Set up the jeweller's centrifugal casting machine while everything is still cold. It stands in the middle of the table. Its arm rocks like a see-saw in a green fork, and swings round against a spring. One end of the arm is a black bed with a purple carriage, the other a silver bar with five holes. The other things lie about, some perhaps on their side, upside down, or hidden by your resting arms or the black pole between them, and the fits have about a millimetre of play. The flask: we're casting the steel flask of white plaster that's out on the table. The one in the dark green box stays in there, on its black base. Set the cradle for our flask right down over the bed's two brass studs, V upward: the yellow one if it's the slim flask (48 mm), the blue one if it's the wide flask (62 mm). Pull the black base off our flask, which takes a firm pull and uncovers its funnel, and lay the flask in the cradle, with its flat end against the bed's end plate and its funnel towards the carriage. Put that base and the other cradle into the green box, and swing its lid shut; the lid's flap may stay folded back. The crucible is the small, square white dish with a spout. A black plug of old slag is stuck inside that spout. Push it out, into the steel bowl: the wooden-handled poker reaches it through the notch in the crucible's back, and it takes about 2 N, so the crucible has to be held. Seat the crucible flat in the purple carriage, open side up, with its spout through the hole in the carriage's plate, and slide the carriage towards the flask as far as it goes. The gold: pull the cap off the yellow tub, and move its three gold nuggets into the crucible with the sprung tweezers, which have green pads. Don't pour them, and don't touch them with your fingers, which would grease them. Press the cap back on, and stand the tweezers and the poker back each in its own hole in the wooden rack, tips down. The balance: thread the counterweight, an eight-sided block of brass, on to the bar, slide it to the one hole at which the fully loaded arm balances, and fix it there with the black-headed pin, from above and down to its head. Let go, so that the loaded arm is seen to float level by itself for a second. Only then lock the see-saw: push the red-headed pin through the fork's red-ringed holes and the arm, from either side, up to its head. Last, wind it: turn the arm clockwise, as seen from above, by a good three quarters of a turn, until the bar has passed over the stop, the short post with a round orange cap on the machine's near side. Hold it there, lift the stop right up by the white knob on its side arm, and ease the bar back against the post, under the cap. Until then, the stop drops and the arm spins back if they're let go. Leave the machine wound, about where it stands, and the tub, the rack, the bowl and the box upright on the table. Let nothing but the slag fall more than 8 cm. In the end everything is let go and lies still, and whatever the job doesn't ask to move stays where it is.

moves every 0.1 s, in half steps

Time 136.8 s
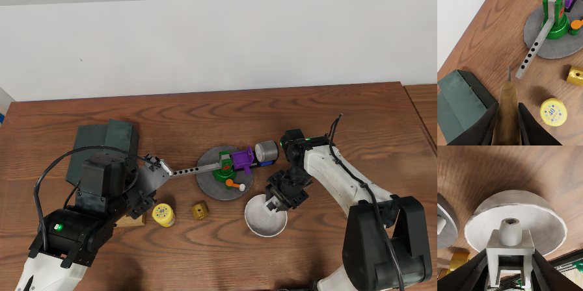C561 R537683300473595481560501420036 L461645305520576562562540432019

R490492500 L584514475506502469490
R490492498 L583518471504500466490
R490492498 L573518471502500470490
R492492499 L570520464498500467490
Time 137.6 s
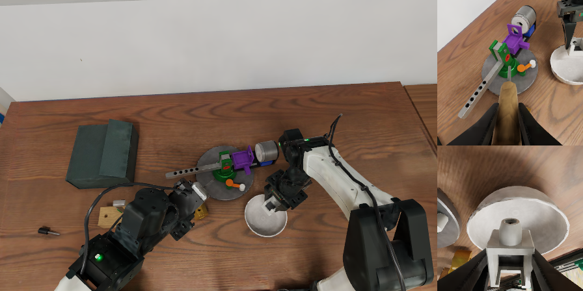C561 R536682299473595482559502420036 L487651295548562562565522427019

L550528450490496468490
L546532448486496467490
L547532446486496467490
L543534447486496469490
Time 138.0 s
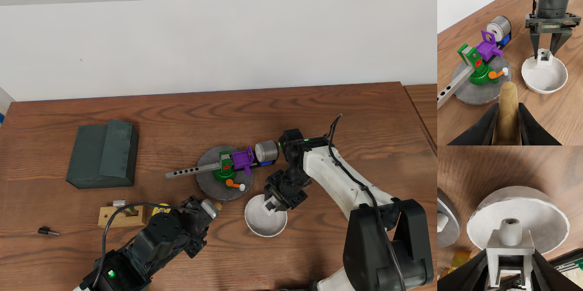C561 R536682299473595482559502420036 L496656286561555557565507424019

L544534447484496468490
L543534453483494470490
L538532458485494473490
L533534476488492479490
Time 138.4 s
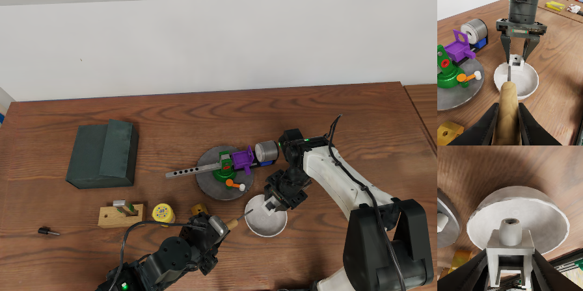C561 R536682299473595482560502420036 L505659278571546553562492422019

L526536491488492488490
L523536498489492494490
L513528498493492497490
L509522504494494499490
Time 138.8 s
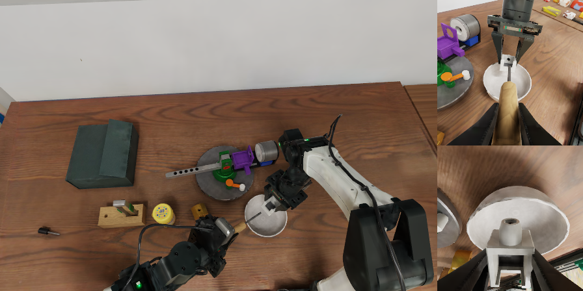C561 R536682299473595482560502420036 L510662278573544552563486423019

L504520509496494501490
L506518511498494502490
L508512512
L510510514
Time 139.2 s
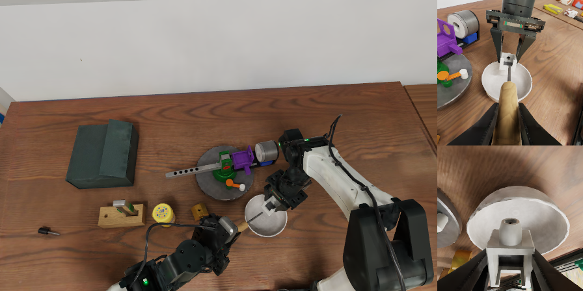C561 R536682299473595482560502420036 L511664278573545552563486424019

L510510514
L506506511
L502498511500494498490
L500494508500494498490
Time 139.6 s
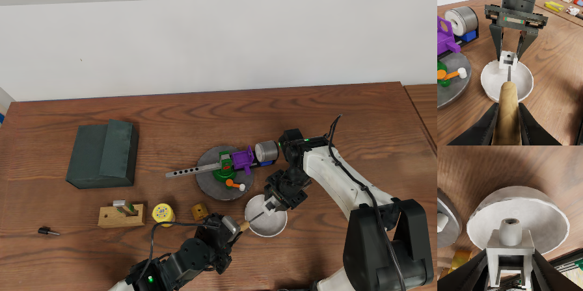C561 R536682299473595482560502420036 L512667279572547551563486424019

L500494508500494498490
L500494508500494498490
L500494508500494498490
L500492508503494496490
L501492506
L499494504
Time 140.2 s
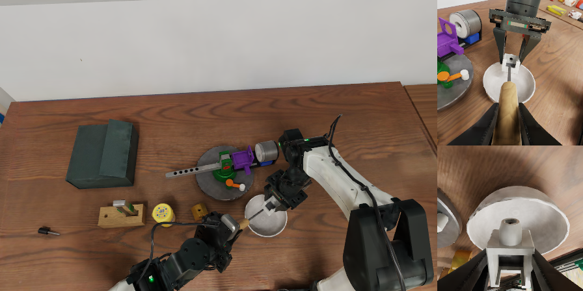C561 R536682299473595482560502420036 L512666280571545554565486425019

hold
hold
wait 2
R496500499
R490502498
